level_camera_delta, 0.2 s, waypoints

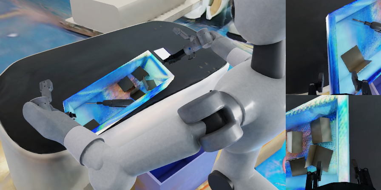R 146 726 1294, -65 69 30, 67 34 66, 56. L -318 748 830, 2 74 67, 93 -26 26, 56. Camera 1640, 0 59 80, 100 -1 0

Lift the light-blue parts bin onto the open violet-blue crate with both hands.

R511506508496504500499 L500500500
